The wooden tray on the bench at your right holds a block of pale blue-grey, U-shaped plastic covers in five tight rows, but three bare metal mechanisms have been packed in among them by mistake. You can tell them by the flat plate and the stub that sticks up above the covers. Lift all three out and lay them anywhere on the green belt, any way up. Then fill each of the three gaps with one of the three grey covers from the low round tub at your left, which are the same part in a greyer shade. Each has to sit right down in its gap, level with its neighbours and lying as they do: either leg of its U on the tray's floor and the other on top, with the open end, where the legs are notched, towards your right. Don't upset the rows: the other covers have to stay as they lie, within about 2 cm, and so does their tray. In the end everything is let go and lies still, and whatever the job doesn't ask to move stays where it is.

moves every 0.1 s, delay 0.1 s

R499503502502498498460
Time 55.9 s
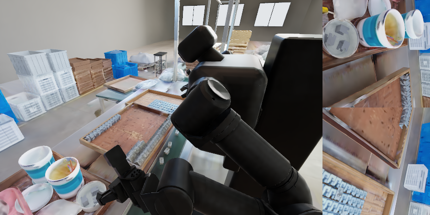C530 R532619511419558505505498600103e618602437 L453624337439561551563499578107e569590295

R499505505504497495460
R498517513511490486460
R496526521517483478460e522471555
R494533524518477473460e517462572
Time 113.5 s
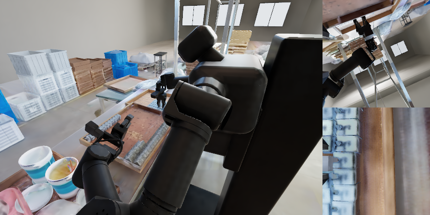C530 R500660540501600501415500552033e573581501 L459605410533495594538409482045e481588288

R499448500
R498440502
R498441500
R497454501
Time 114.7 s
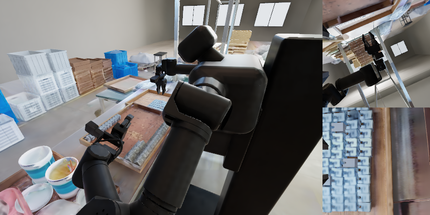C530 R499630540500600501415500552033e578570506 L459605410533495594538409482045e481588288

hold
hold
hold
hold
hold
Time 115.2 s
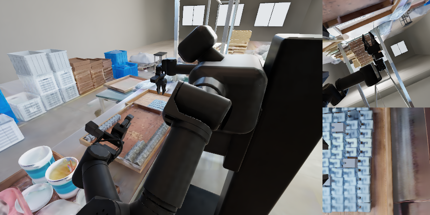C530 R500630540501600501414500552033e578570506 L459605410533495594538409482045e481588288

hold
hold
hold
hold
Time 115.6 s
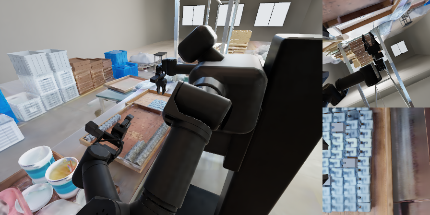C530 R500630540501600501414500552033e578570506 L459605410533495594538409482045e481588288

hold
hold
hold
hold
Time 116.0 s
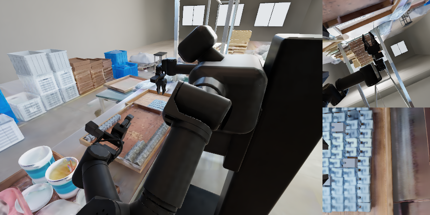C530 R500630540501600501414500552033e578570506 L459605410533495594538409482045e481588288

hold
hold
hold
hold
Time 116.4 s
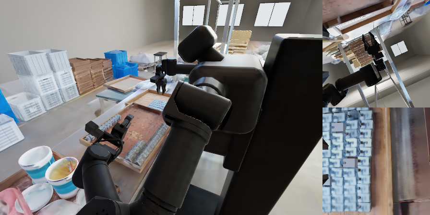C530 R500630540501600501414500552033e578570506 L459605410533495594538409482045e481588288

done
